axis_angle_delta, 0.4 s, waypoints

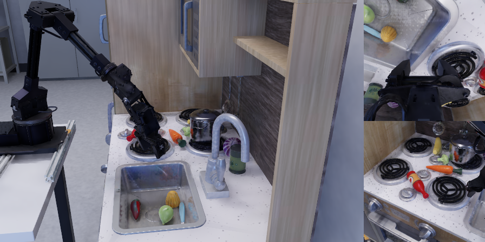R 314 -138 53, 26 22 -94, -57 82 3, 53. Camera 291 -917 457, 12 91 -39, 99 -13 0

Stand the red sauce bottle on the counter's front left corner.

position: -2.8 16.8 0.7; rotation: 0.31 -0.32 0.90 21.3; gripper: 5.3
